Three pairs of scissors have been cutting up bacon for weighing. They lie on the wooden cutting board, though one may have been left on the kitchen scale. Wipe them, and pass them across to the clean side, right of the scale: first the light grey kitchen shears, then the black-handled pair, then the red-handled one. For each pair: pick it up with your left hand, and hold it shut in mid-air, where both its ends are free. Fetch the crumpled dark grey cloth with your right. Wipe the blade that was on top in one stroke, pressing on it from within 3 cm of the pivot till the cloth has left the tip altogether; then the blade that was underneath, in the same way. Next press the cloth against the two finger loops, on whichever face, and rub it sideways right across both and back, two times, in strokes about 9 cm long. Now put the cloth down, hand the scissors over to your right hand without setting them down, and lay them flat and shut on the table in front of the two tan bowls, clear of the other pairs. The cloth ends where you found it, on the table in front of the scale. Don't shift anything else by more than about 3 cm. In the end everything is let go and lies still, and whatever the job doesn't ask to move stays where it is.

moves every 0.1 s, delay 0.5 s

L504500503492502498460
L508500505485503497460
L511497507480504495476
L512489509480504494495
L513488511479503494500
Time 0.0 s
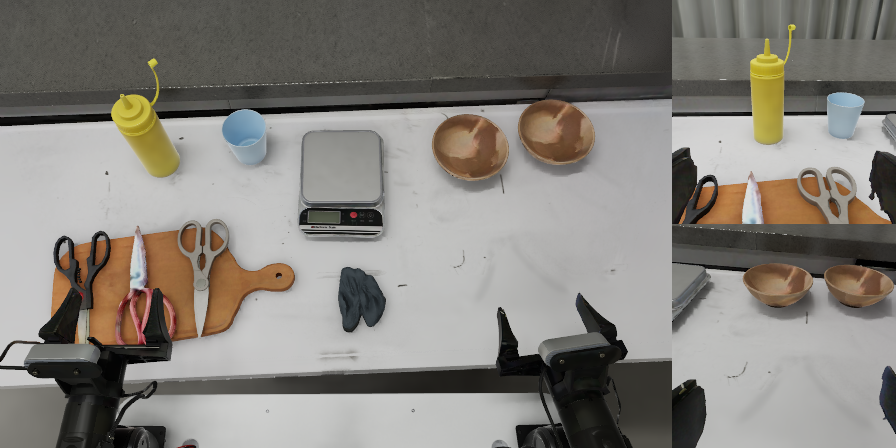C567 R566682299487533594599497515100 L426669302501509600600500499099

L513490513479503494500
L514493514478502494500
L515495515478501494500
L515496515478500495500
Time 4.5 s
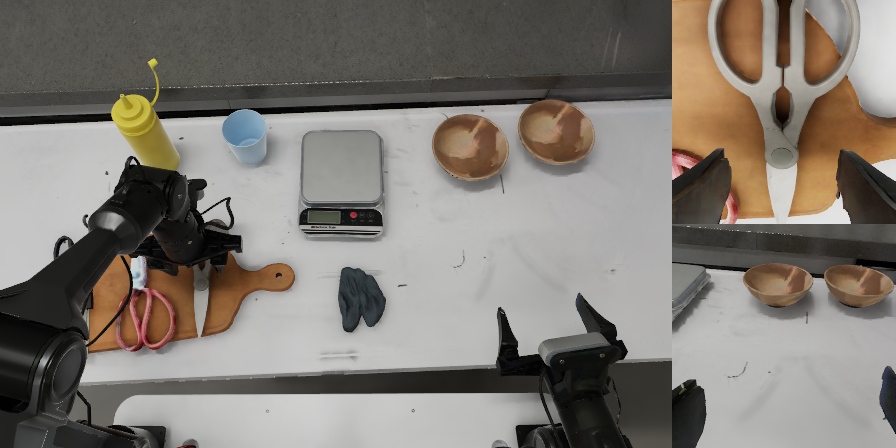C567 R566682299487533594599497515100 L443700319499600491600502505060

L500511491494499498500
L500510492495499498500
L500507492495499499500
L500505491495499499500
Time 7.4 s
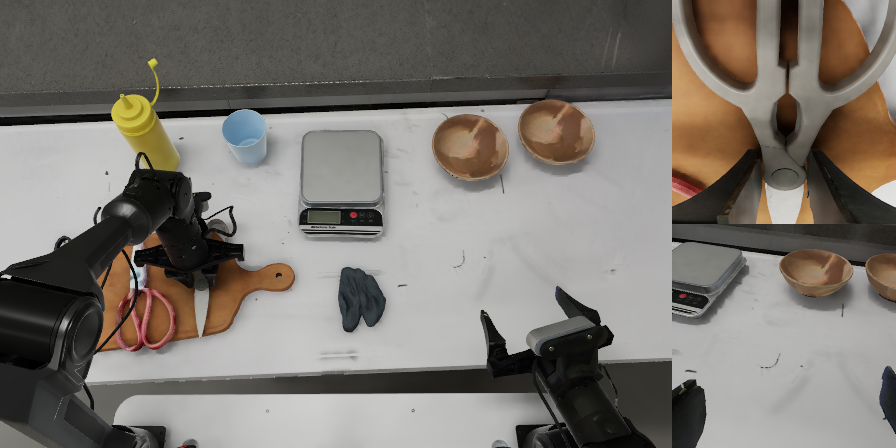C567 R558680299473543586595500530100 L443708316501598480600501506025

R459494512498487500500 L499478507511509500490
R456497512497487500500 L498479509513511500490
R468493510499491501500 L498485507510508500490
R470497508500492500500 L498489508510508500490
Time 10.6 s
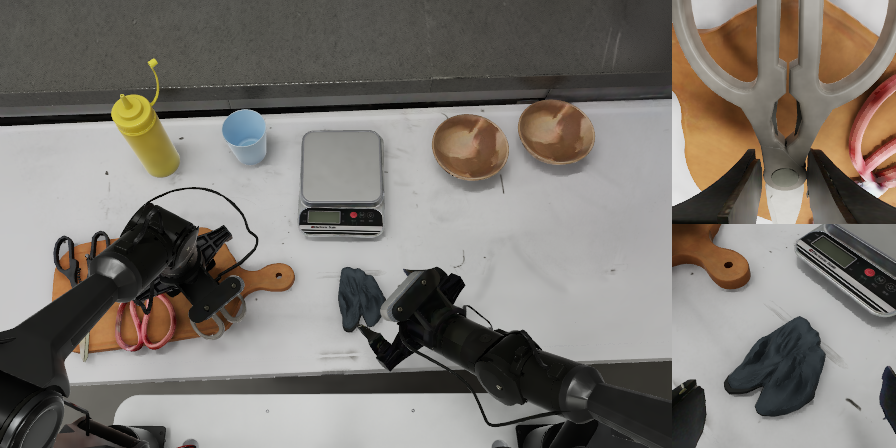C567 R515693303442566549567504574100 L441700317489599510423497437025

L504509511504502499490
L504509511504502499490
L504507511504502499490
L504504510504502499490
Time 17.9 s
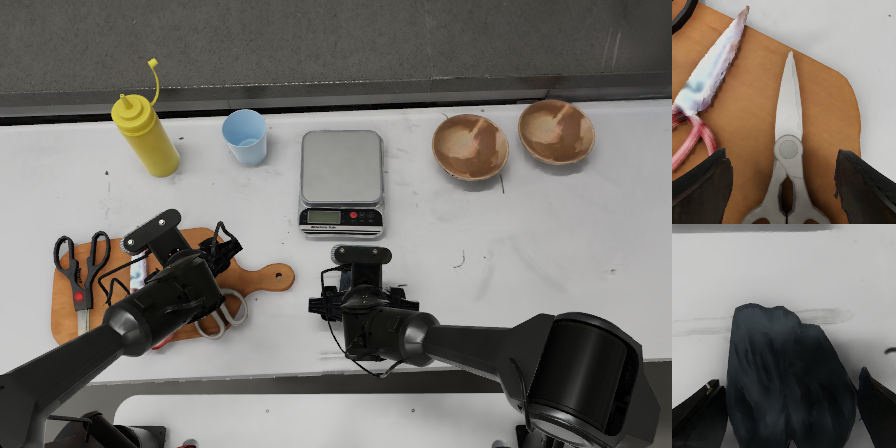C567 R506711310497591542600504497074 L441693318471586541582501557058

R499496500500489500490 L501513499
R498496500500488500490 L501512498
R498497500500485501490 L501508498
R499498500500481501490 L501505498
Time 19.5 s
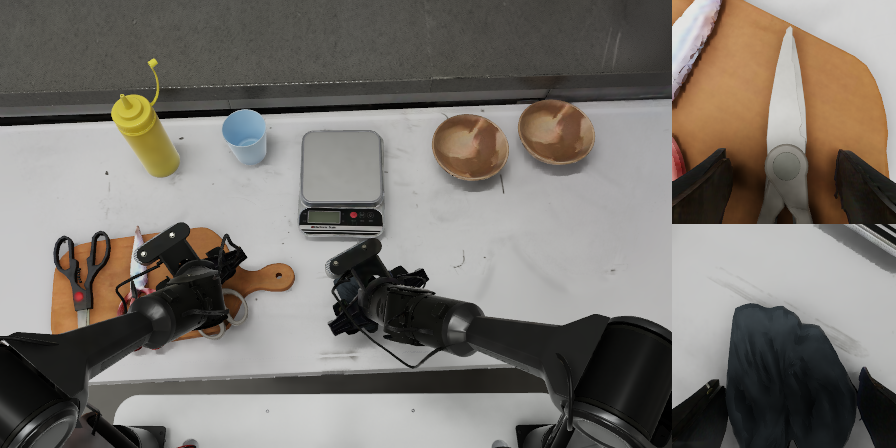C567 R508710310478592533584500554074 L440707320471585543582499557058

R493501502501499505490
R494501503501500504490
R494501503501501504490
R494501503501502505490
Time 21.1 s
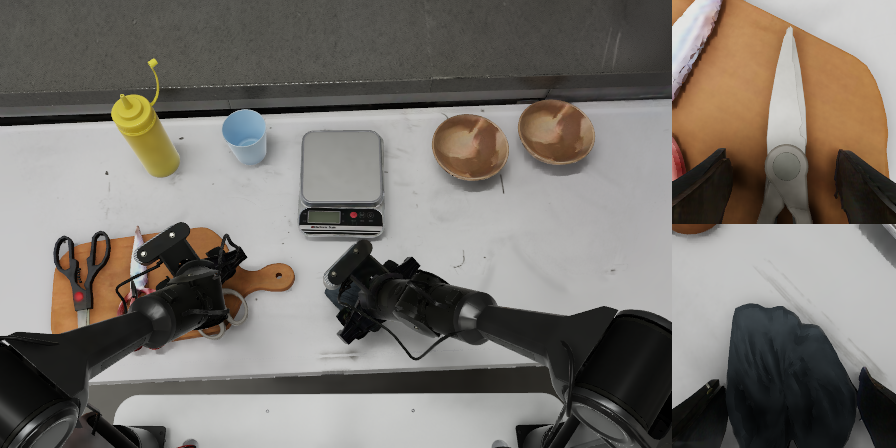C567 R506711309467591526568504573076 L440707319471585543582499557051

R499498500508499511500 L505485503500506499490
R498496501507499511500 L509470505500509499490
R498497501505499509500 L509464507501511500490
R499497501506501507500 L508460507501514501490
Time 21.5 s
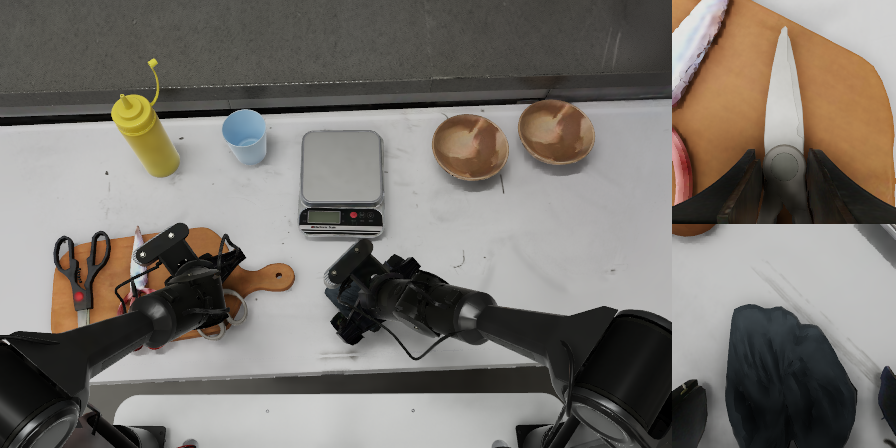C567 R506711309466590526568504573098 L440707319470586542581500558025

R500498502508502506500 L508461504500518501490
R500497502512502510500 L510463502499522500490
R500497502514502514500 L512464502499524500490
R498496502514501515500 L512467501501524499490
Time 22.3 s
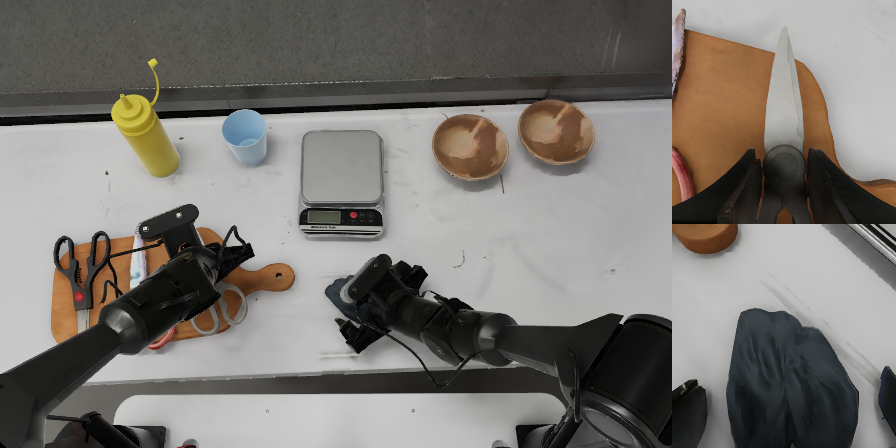C567 R507711309450577540566505575098 L446694320485588545594499534025

R497497501 L514471503505525497490
R497497501 L514472503506525497490
R497497501 L515473503507525497490
R497498501 L515474502508524497490
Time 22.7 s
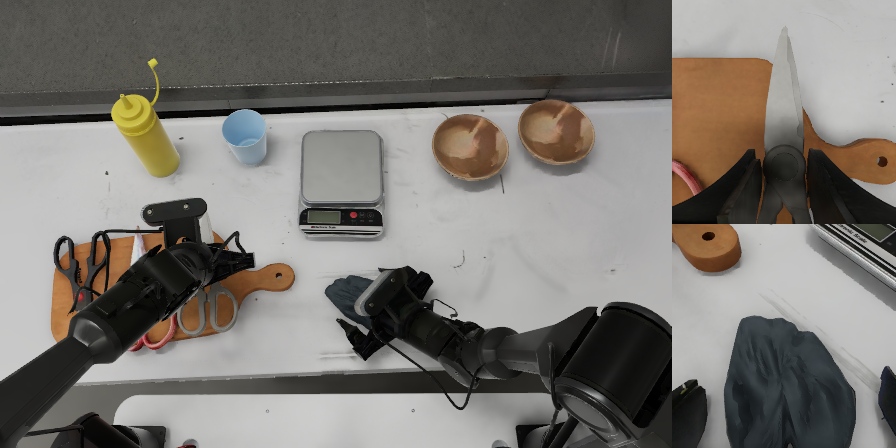C567 R507711309441565548566504575098 L450687319497589545600500508025

R497498501 L515475503509524496490
R498498501 L515477503509524495490
R498498500 L515478503509524495490
L516479502510523494490
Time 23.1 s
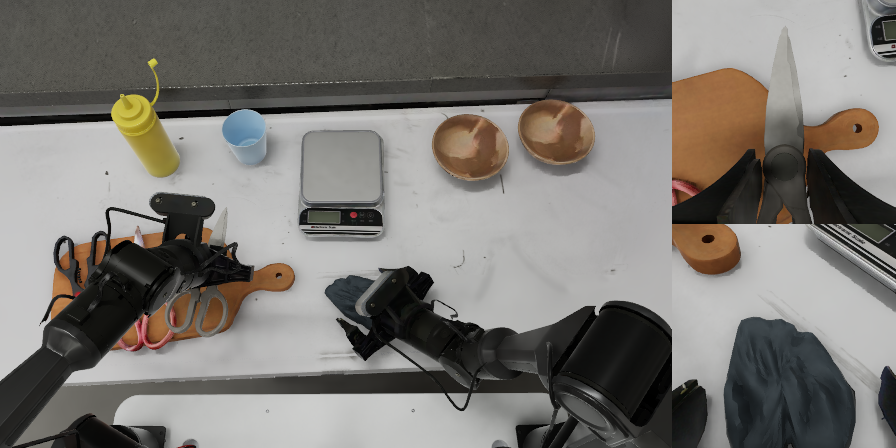C567 R507711309441564549566504575098 L453681317510590543598499480025

L516481501510523494490
L516483501510523493490
L516487499509522493490
L517490497508522493490
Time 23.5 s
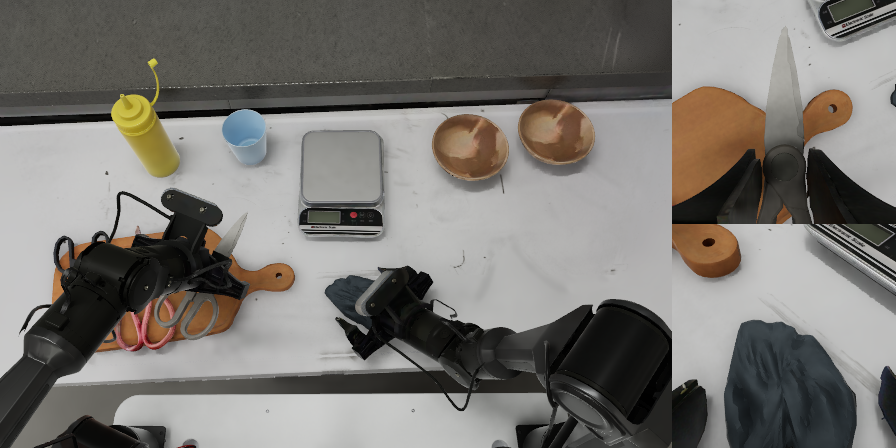C567 R506711310440563549566504575098 L456678315523589539588498453025

L517492495508521492490
L517494494507520492490
L516496495506518492490
L515495496505514492490
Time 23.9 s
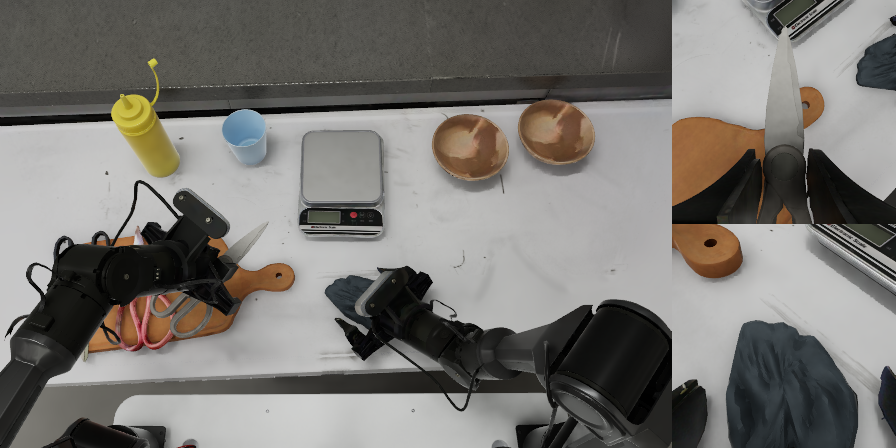C567 R506711310440563549566504575098 L459676313536586535571499430025

L513496497504510492490
L513497498503508492490
L513497498502508492490
L513497497501508491490
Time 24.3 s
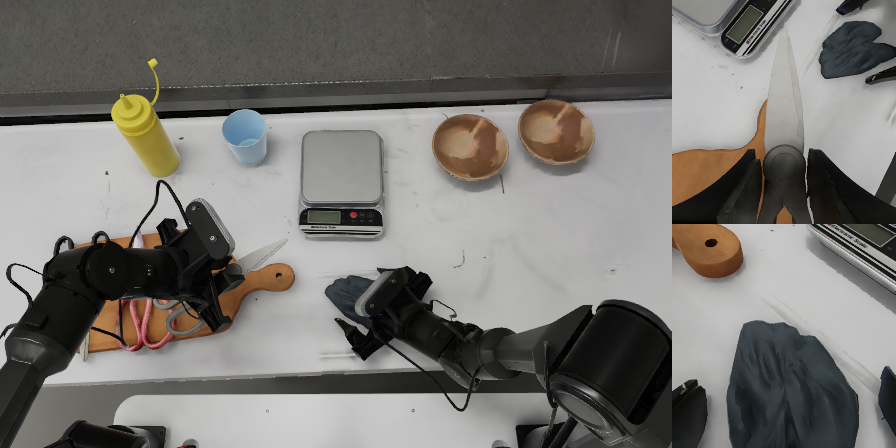C567 R506711309440563549566504575098 L463676310548583529550501414025

L513496497501506491490
L511495498500503492490
L510494501499500493490
L509493502499498493490
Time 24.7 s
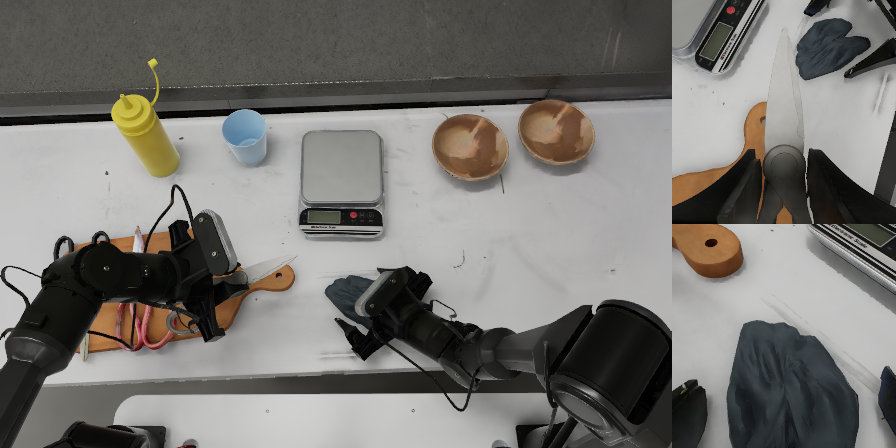C567 R506711309440563549566504575098 L465677308554581524536504407025

L509492502499497493490
L509492502499497493490
L508492502499497494490
L507493502499498495490
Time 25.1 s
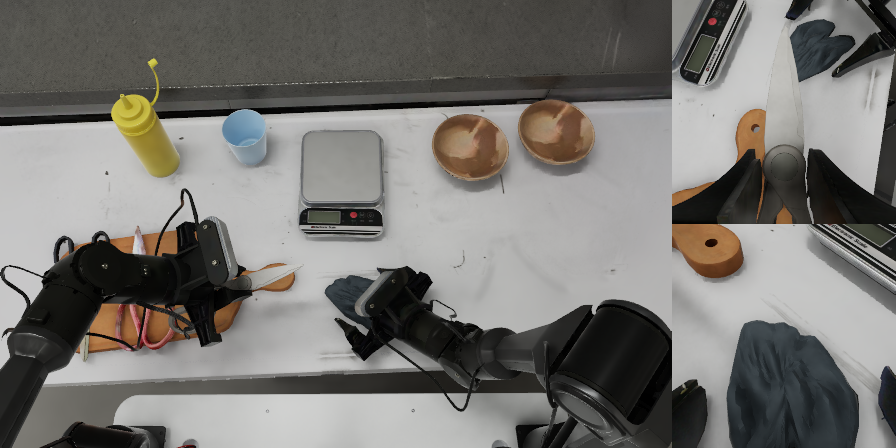C567 R506711309440563549566504575098 L466678307557579521528505404025

L505495502499498496490
L503496501500499497490
L502498501
hold
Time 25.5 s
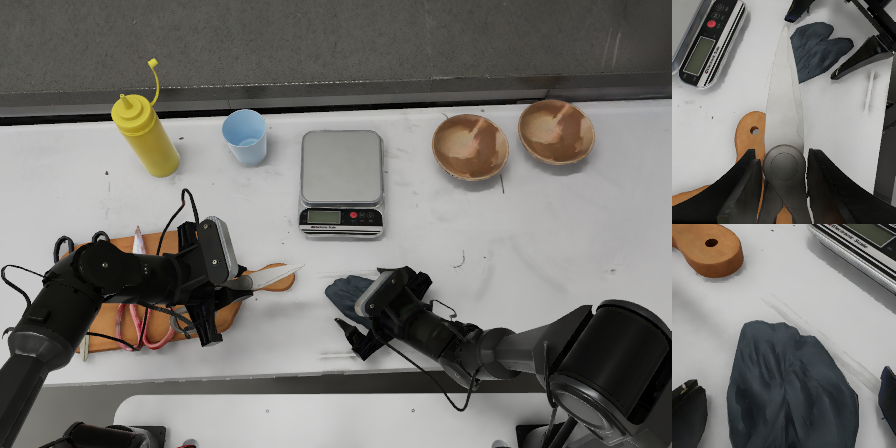C567 R506711309440563549566504575098 L466678307558579521528504404025

hold
hold
R500500501500500500460
R500500501500500500460
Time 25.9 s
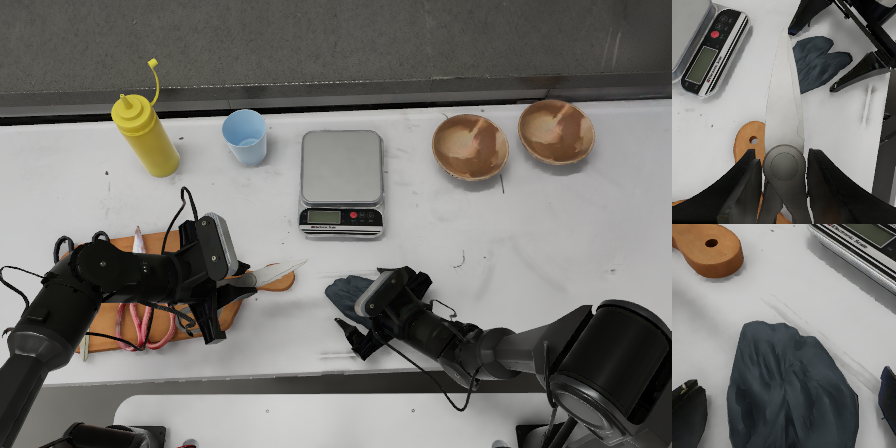C567 R506711309440563549566504575098 L468677307561576521530502405025

R500500500500500500460
R501500500500500500460
R498478504501498497460
R495456507503495495460
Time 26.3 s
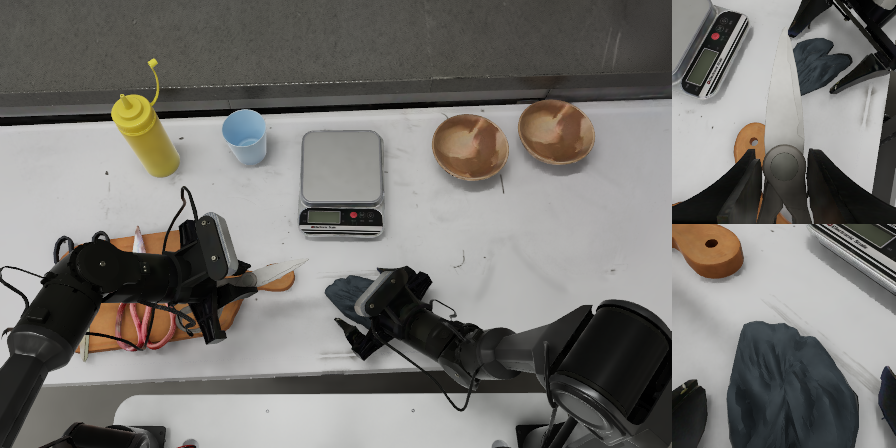C567 R506710310440563549566504575091 L468676307561576522530503405025

R495443513505492489490
R499441518506490485490
R503444521506490482490
R505445523505490481490
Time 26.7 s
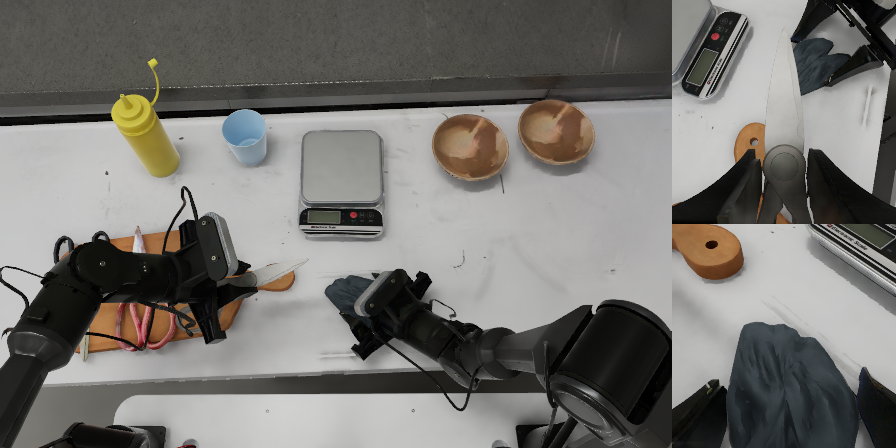C567 R506710310440563549566504575074 L468676307561576522530503405025

R502446521502489482490
R498445518499487484490
R488452506494484488490
R480459496490482491490
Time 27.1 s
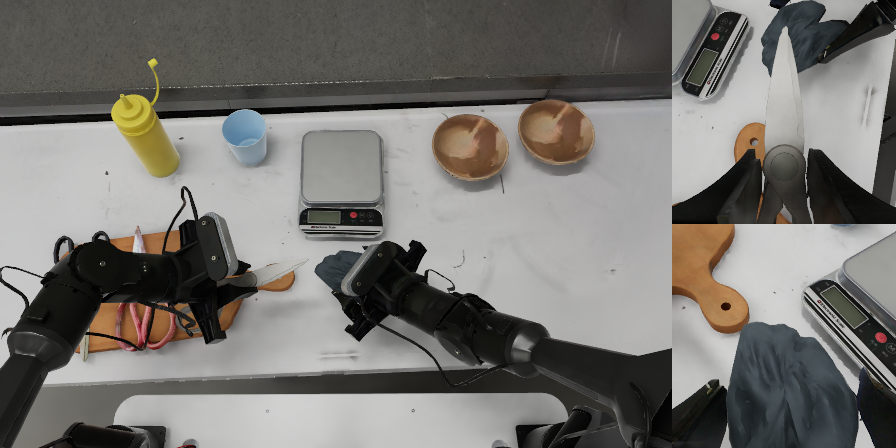C567 R503693314440564548560495580074 L468676307561576522530503405025

R473476484488480493490
R471487476487479494490
R481497478490485496490
R483503475490487497490
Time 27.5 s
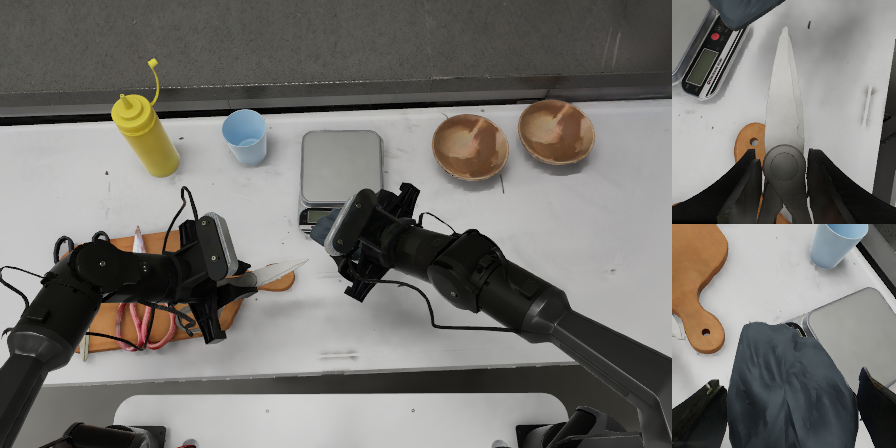C567 R501670323447572544544479587074 L468676307561576522530503405025

R484505474491488497490
R483505473491487497490
R487504476492489498490
R491507479492492498490
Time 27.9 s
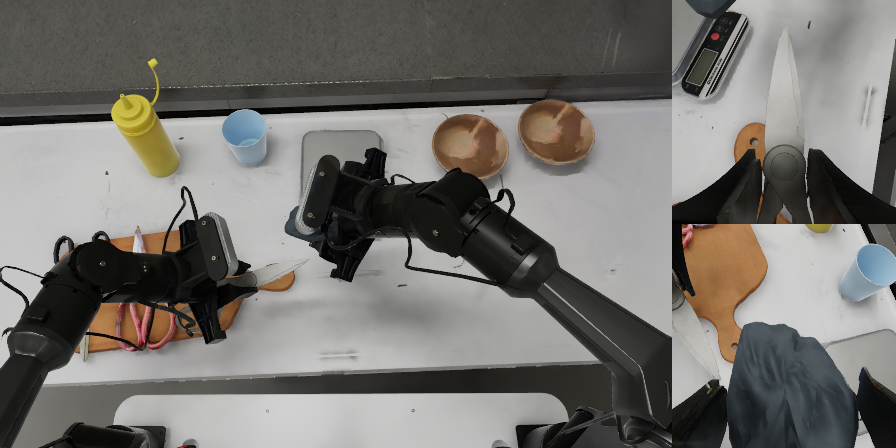C567 R494659322444578529526484595074 L468676307561576522530503405025

R495509481493494498490
R496509482493494498490
R498509483494495498490
R498510482493495498490
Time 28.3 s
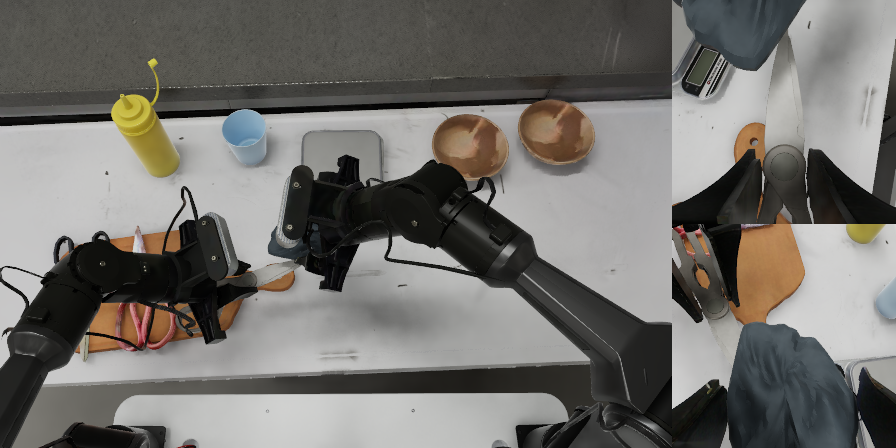C567 R488660317444581516511489599074 L468676307561576522530503405025

R498510482493495498490
R499512482493495498490
R500511483493496498490
R501508485493497498490
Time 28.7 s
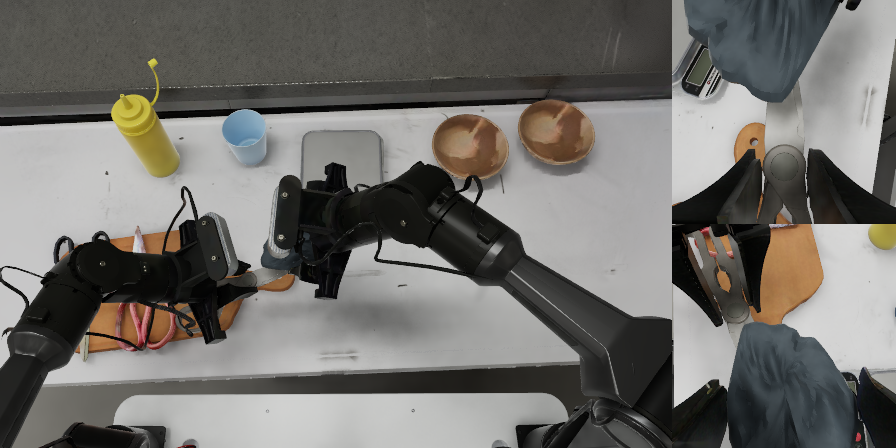C567 R485661314444582511505491599074 L468676307561576522530503405025

R502505487494498498490
R502505488494499499490
R502504488494499499490
R502504488494499499490
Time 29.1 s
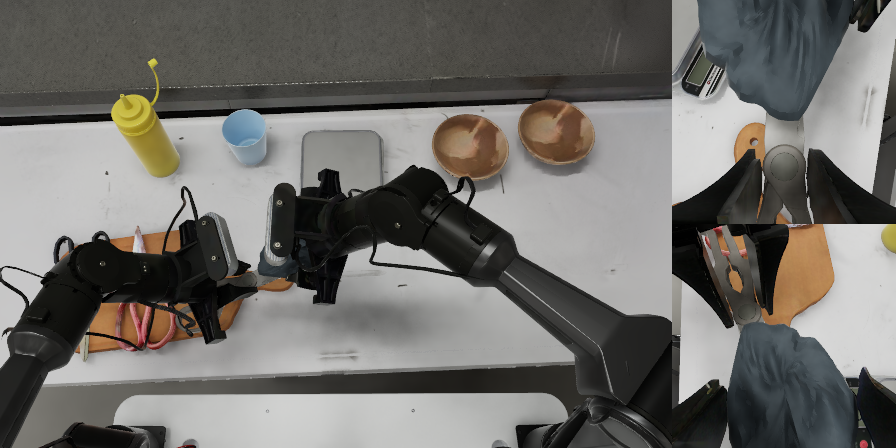C567 R484663313444582508502491600074 L468676307561576522530503405025

R502503489495499499490
R502502492496499499490
R501501496
R501500498
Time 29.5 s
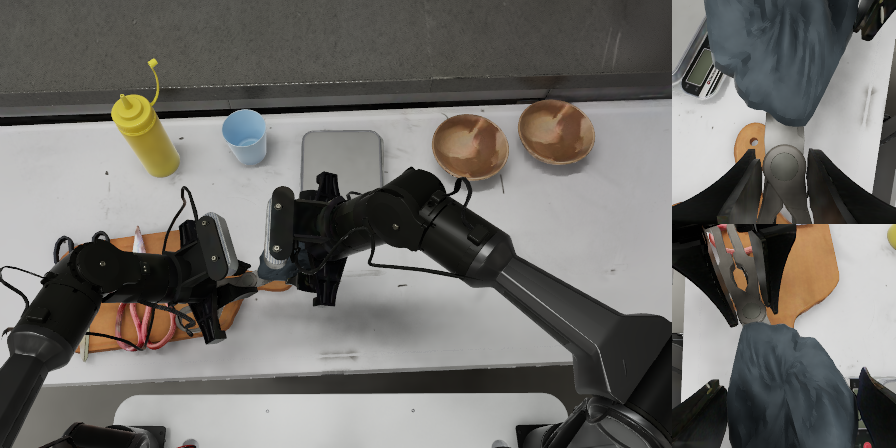C567 R484664312444583507501492600074 L468676307561576522530503405025

hold
hold
hold
R499506501
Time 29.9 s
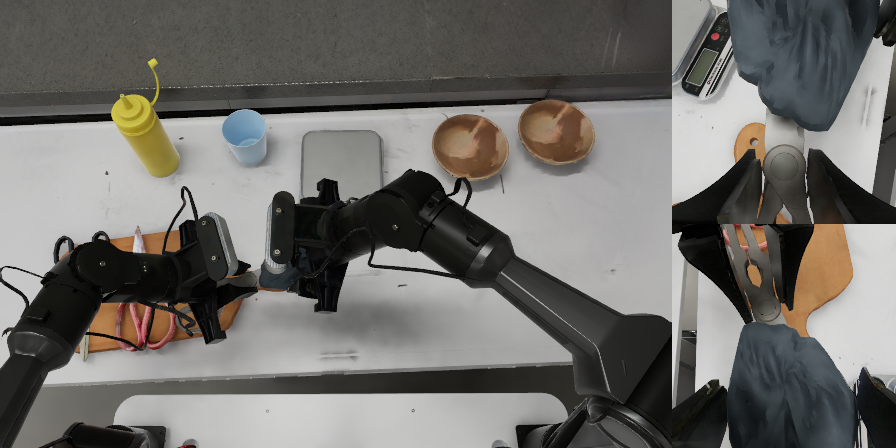C567 R485665309445584503500497600074 L468676307561576522530503405025

R498512502
R497517503
R495520505
R496515505
R497508504
R503505504
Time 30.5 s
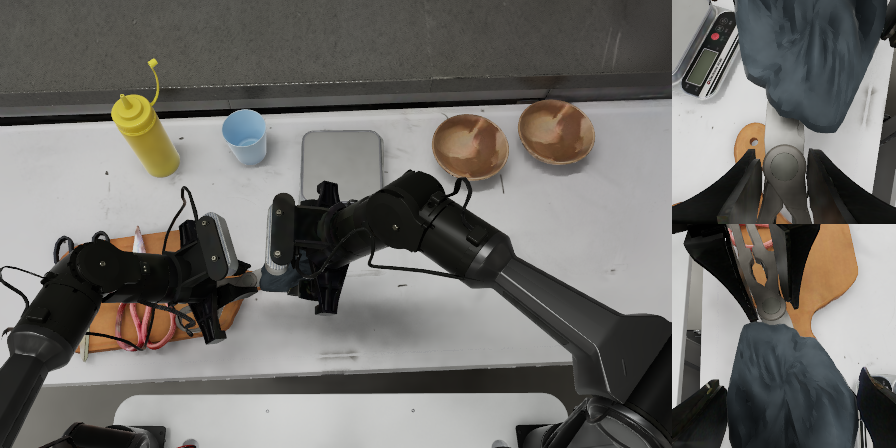C567 R485665308445584501499498600074 L468676307561576522530503405025

R508504505
R516503508
R524502510
R529502511
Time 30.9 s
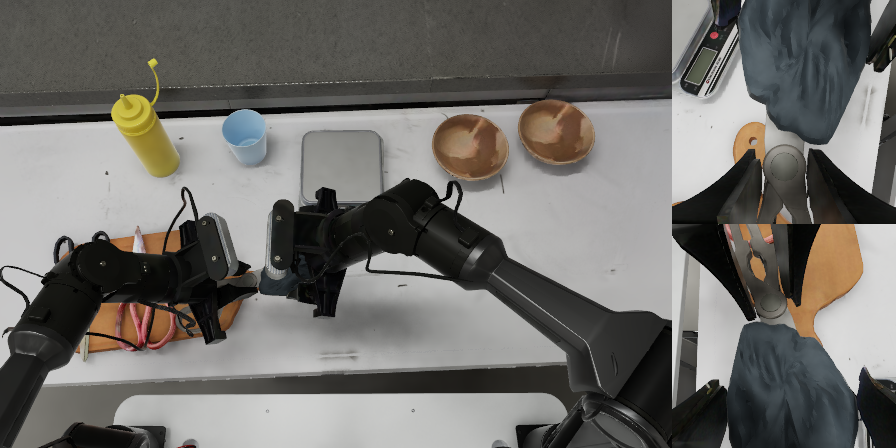C567 R484669309445583501499498600074 L468677307561576521530502405025

R531503510501499497490
R531505508500499497490
R531506508500499497490
R522507504499499497490
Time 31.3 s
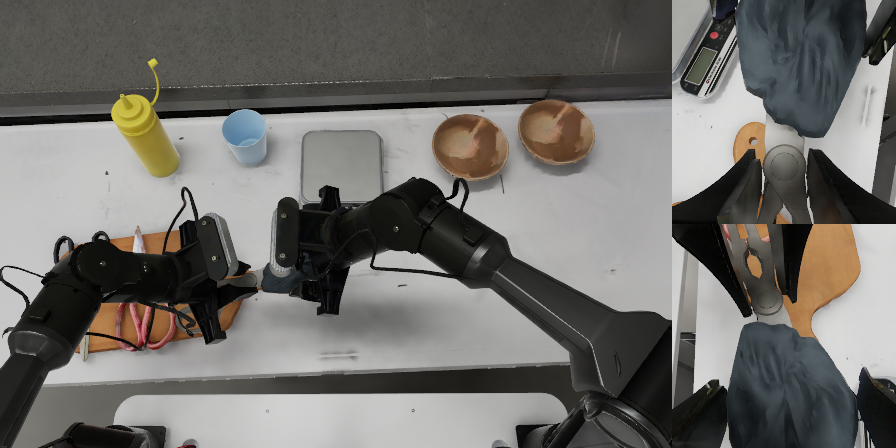C567 R486669310443582502500498600074 L468677307561576521530502405025

R520508503498498497490
R520508503498498497490
R521508503498499497490
R516508501498499497490
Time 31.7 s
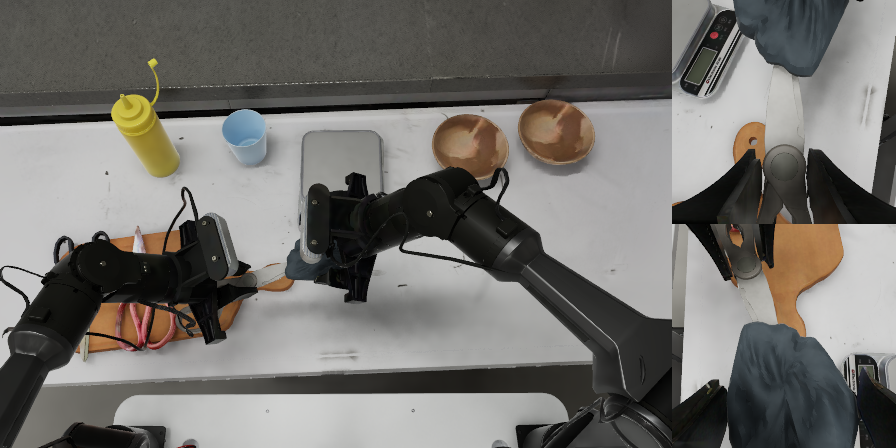C567 R494668314443582504500496600074 L468677307561576521530502405025

R514508500498499497490
R513507500498499497490
R512504501
R512502501
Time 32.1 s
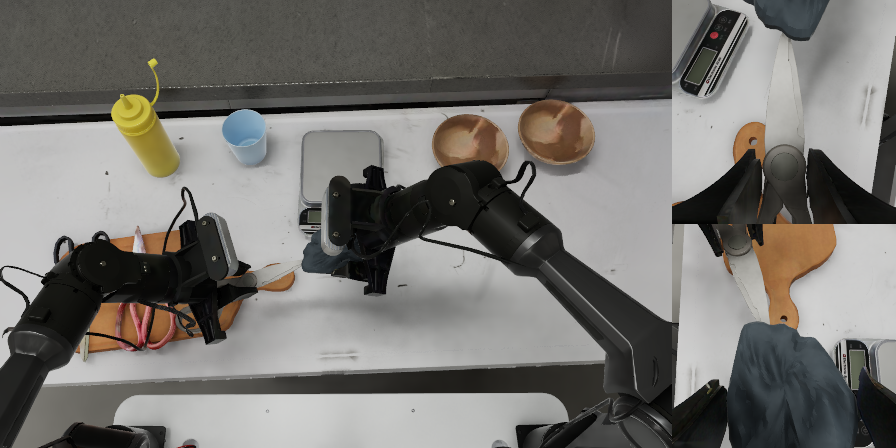C567 R499667316443582504500495600074 L468677307561576521530502405025

R512502501
R511502500
R508502499
R505502498
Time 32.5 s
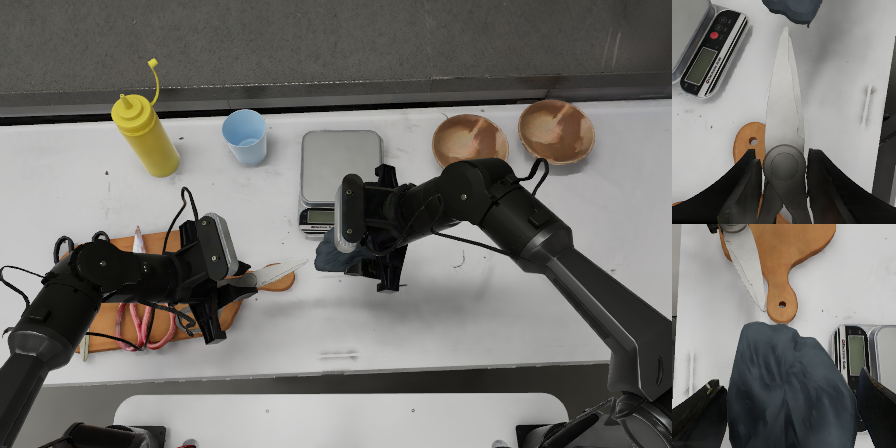C567 R503668316444583503500496600074 L468677307561576521530502405025

R503503497
R502502497
R502502497
R501502498
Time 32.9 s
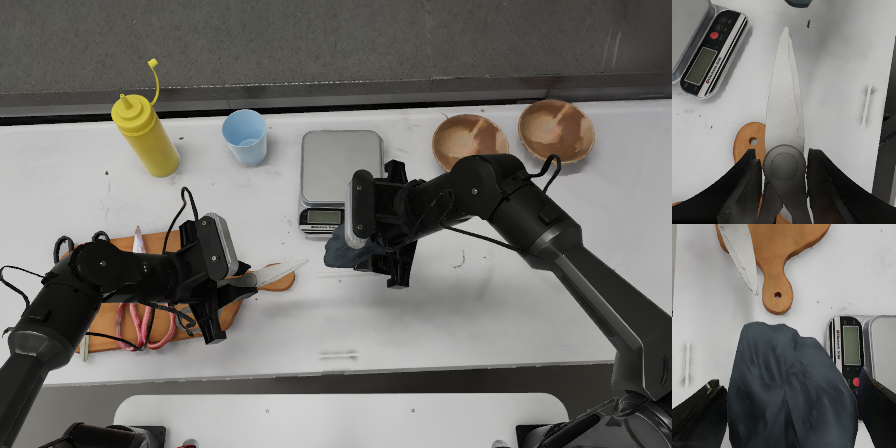C567 R506668318445583504500496600074 L468677307561576521530502405025

R501502499
hold
hold
hold
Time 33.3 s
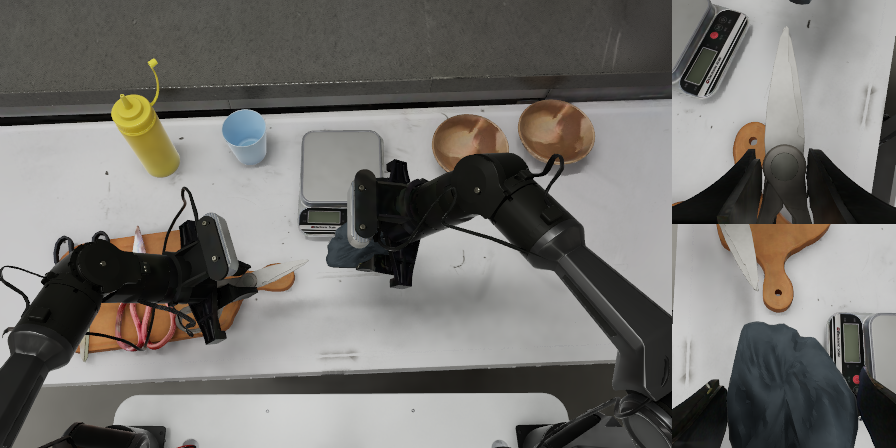C567 R507668317445584503500496600074 L468677307561576521530502405025

hold
R498500500495505502490 L507487502496494496490
R496500499490510504490 L514474503493488491490
R494498500486514506490 L518464503490483487490
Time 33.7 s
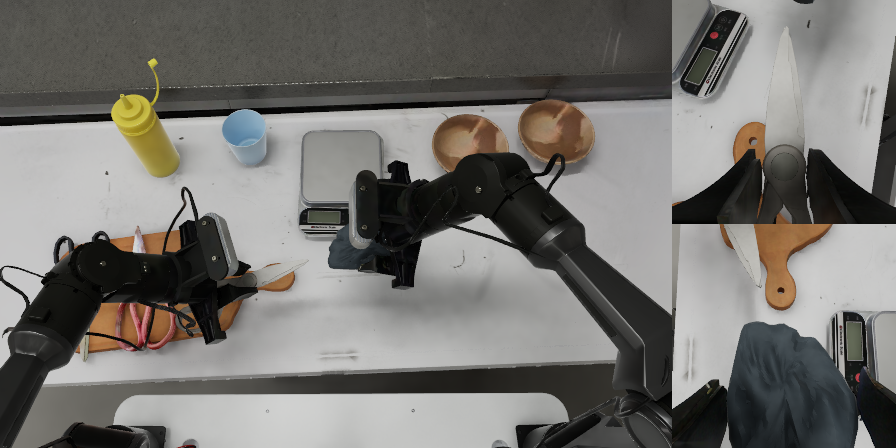C567 R507668317445584502499497600074 L468677307561576521530502405025

R493498500484516507490 L519461502489482486490
R491496501483516507490 L518461501489482486490
R490494502484515507490 L517461501489482486490
R489492502484515508490 L515462502488482485490
R488489503484515508490 L514462502488482485490
R487486504484515509490 L512462503489482485490
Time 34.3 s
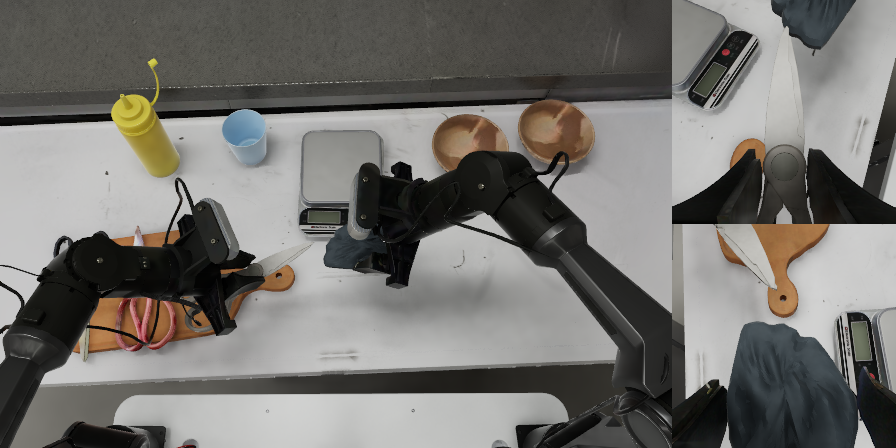C567 R506667317442581500509506599074 L471669309565572525542493410025

R486485504484515509490 L510463504489481485490
R485484505484515509490 L508464505489481485490
R485483505484515509490 L507464507490481484490
R485481506484515510490 L505464510490480484490
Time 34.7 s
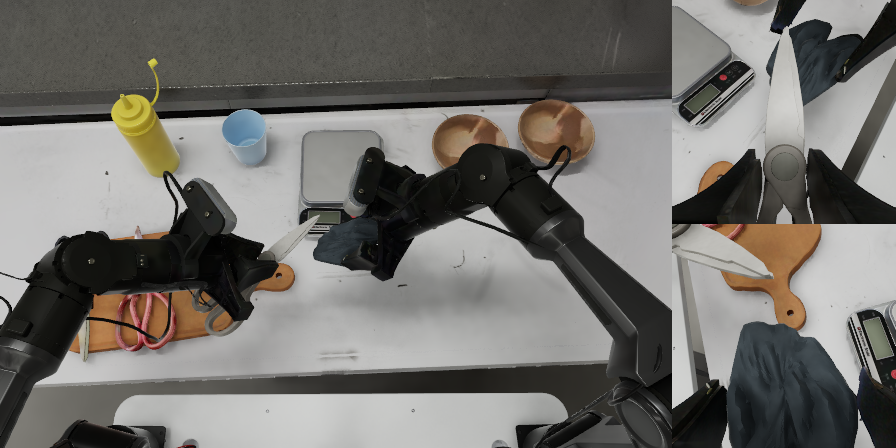C567 R503666317436577497525524594074 L477658309570566529556474421025

R484480507484515510490 L504464512491480484490
R484480508484515510490 L502465514491479484490
R484479509484515510490 L500466515492479484490
R484479510484514510490 L498467516492479484490
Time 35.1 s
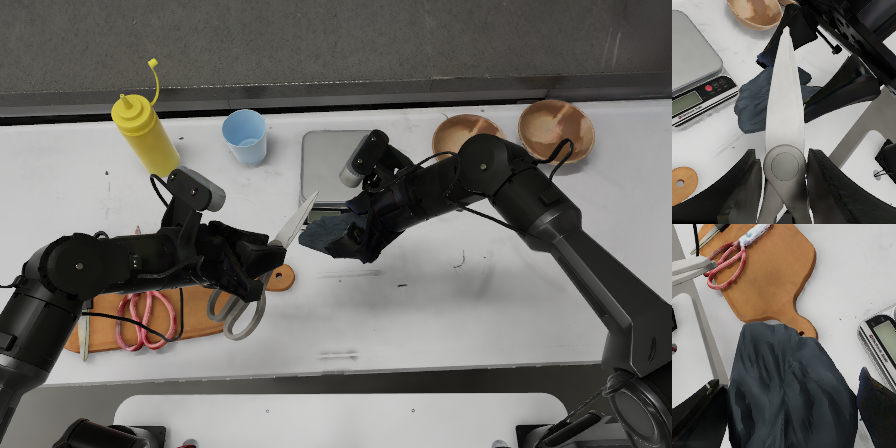C567 R499662319429571498538541583074 L480647308573560533565455438025

R484478511484514511490 L497468517493479485490
R485478512485515511490 L496469519493479485490
R486478514485515511490 L495470521493478484490
R486477516485516511490 L493471522494478484490
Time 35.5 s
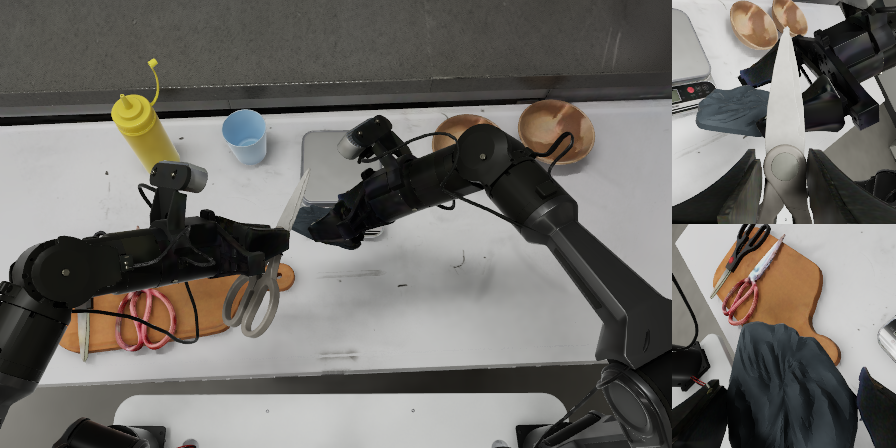C567 R495657321423564498547558567074 L482639309575554538566437459025

R486477516485516511490 L492472523494478484490
R487478517485516511490 L491472525495478484490
R488478518486515511490 L490473526496478483490
R488479518486515511490 L490475528496478483490
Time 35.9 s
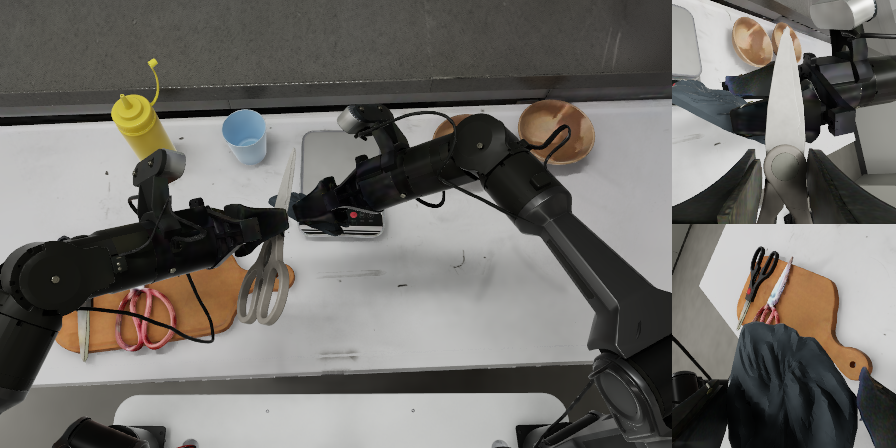C567 R490653324418557500550572547074 L482632311574550545562424482025

R489479518486515511490 L489476529496477483490
R490479519486515511490 L488478531496477483490
R490479519486515511490 L488480533497477483490
R491479520486514511490 L488483536497478484490
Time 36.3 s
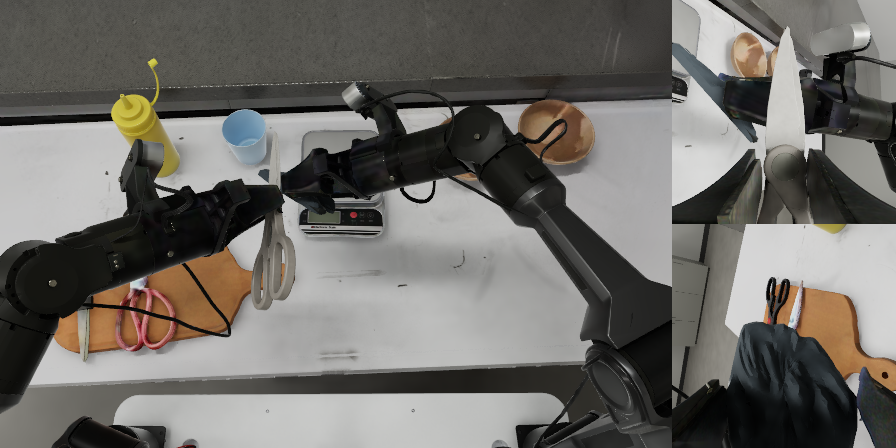C567 R487649330414550506550583525074 L481627314571546553552415505025

R492480520486514511490 L489485538498478484490
R492480520486515511490 L489489539498478484490
R493481520487515511490 L490491540499478484490
R494481520488514511490 L492495538500479485490
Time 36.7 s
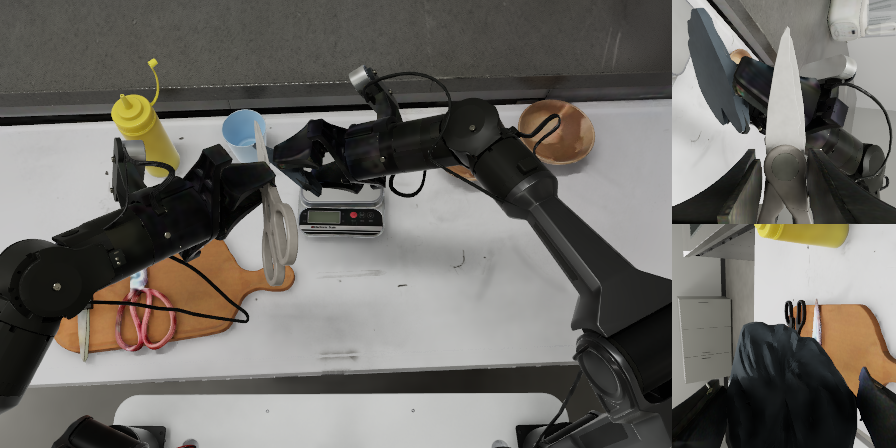C567 R484646336411544513545589502074 L479625319566543562535410525025

R495482517489513510490 L494498535501482488490
R495482513492510508490 L495497529503486491490
R495482512493510508490 L495490521507491494490
R495482511494510508490 L495484515510494497490
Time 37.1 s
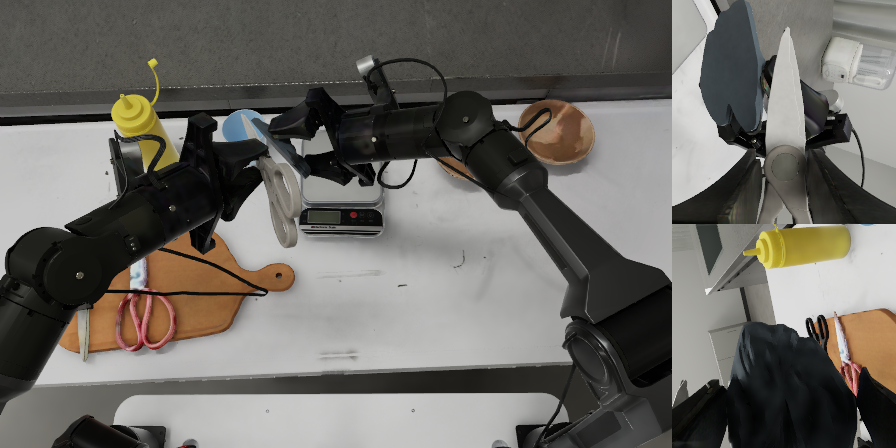C567 R482645343411540520536591478074 L478626327559542569514411543025

R495481510494509508490 L495481513512496499490
R496481507497506507490 L495480512512496499490
R494481504498505506490 L495480512512496499490
R492480503498506506490 L495480512512497499490
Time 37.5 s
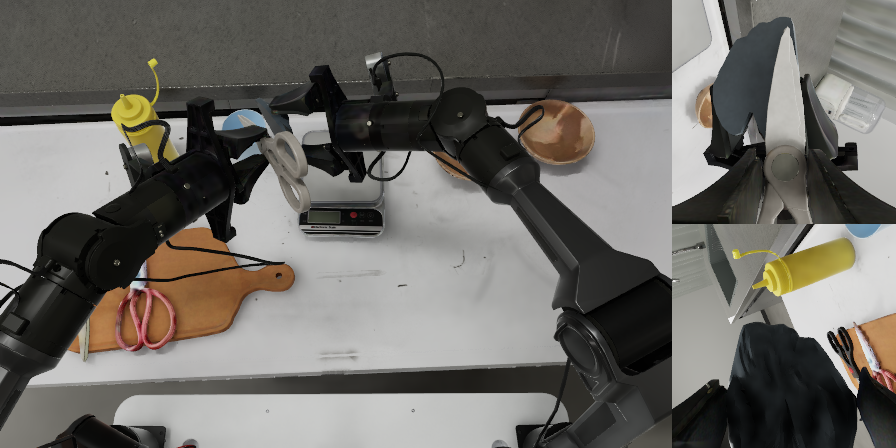C567 R481645349412538528525588461074 L478631334552544573497416553025

R490480502498506506490 L496482510510497499490
R490479502498506506490 L497485508508498499490
R493480501500504505490 L498489506506498499490
R496480500502503504490 L499492504504499499490
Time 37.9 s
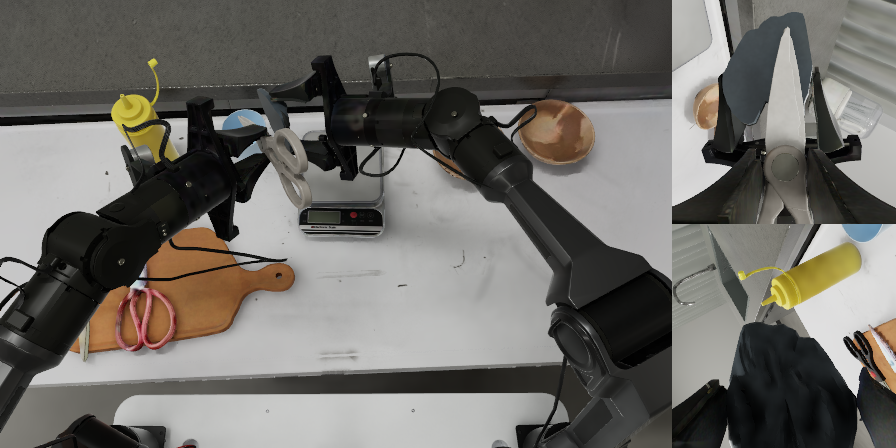C567 R480645353413536533517585451074 L477631335551544574495416553025

R498480499503502503490 L499495502
R499480499504501502490 L500497501
R499480499504501502490
R499480499505500502490
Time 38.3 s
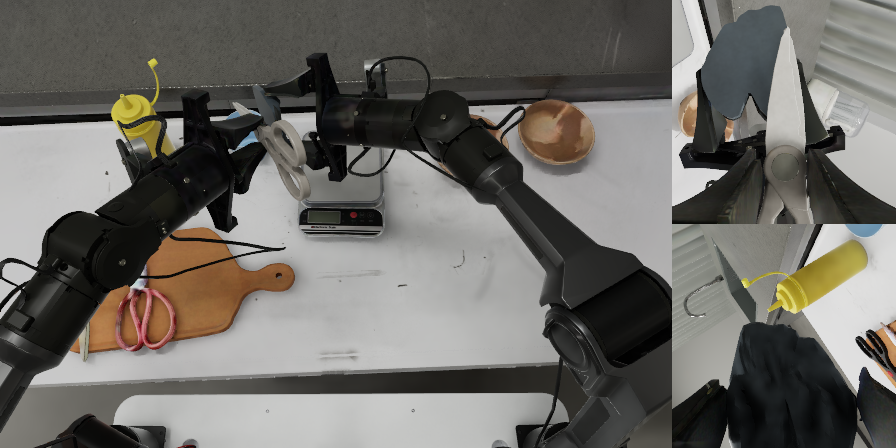C567 R478645354414535536511582444074 L477628337550539577494412548025

R500483499504500502490
R501487498503500501490
R501491498
R500495499
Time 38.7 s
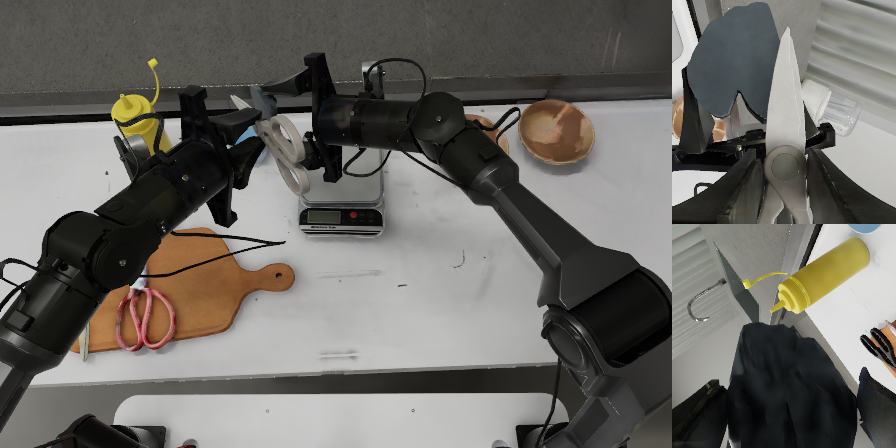C567 R477644354414535537509582443074 L477627338550537579493411545025

hold
hold
hold
hold
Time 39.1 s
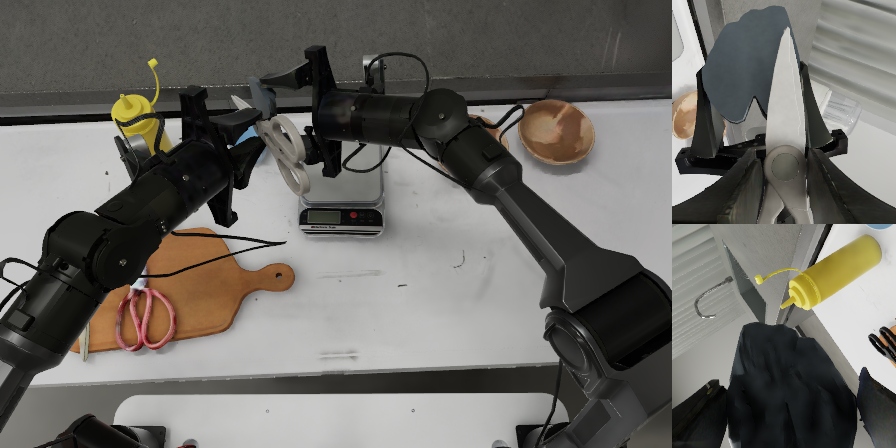C567 R477641354413533538507583445074 L477627338550537579493411546025

hold
R495497497
R489494494
R485492491
R484491490
R490494494
R496497498
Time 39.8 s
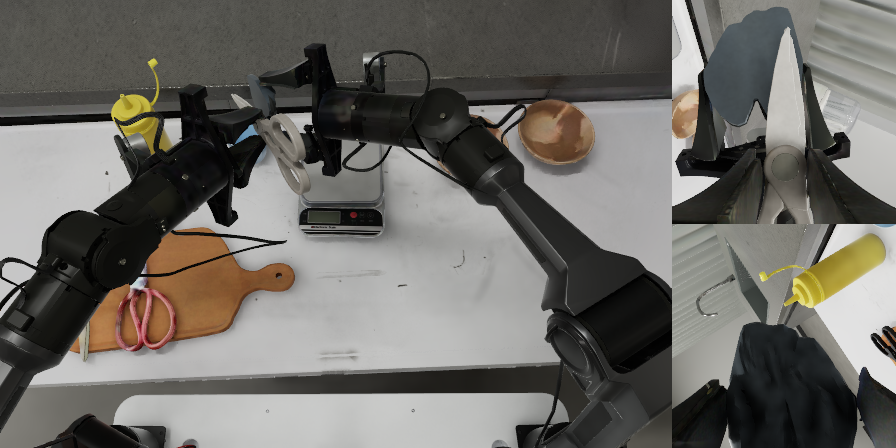C567 R477640354413532538507584446074 L477627338550536579493411545025

R494500501
R492501504
R488505510
R484510515
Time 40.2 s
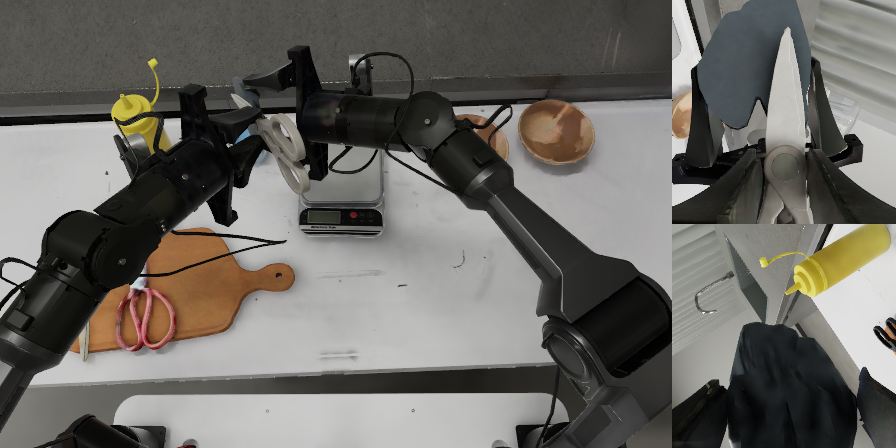C567 R473638352413533538508584446074 L477627338550536579493411545025

R482514517
R481516517
R480515516
R479513515499500500490
